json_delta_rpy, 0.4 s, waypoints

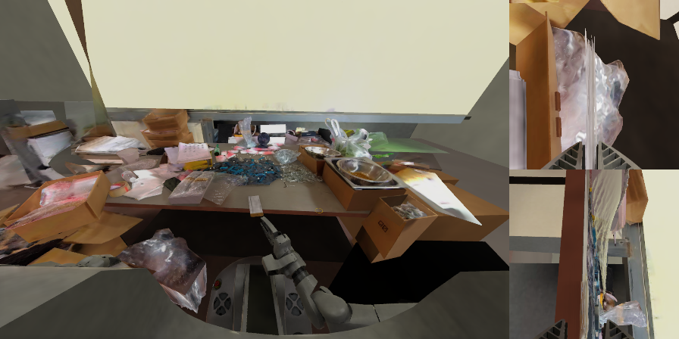R 221 -20 7, 89 45 0, 0 -1 100, 26. L 34 531 2, 60 24 -76, 80 -27 54, 8. Base. Camera -236 23 564, 86 0 -51, 0 -100 0

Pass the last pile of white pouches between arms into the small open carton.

{"right": {"position": {"x": 0.1, "y": -1.3, "z": -0.7}, "rotation": {"roll": -0.1, "pitch": 0.0, "yaw": -0.3}, "grip": 0.23}, "left": {"position": {"x": -24.4, "y": 30.4, "z": -12.7}, "rotation": {"roll": 4.5, "pitch": 6.5, "yaw": 3.5}, "grip": 0.02}, "base": {"forward": -0.1, "left": 0.1, "turn_left": 0.0}}
